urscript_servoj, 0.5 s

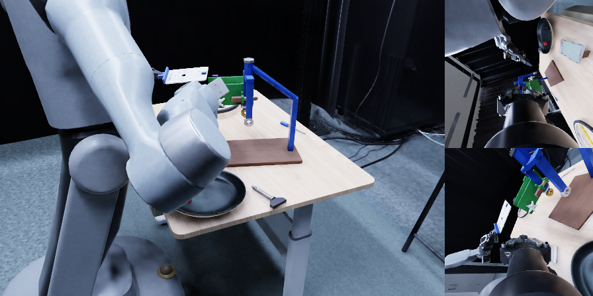R joints -35 32 -40 127 101 -17 7, 256 84 176, 16 88 -44, 37 -46 -80, 0. L joints 140 -34 -47 -118 77 0 -58, 224 208 246, 72 -69 6, 24 17 -96, 10. Camera -24 -905 628, 33 81 -49, 93 -38 -1
servoj([-0.6046, 0.5612, -0.6915, 2.2081, 1.7582, -0.3041, 0.1155]) # right
rq_move(255) # right
servoj([2.4393, -0.5853, -0.8178, -2.0515, 1.3452, -0.0056, -1.0147]) # left
rq_move(230) # left

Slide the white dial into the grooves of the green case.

servoj([2.3914, -0.6402, -0.6688, -2.0568, 1.2421, -0.0220, -0.9717]) # left
rq_move(255) # left
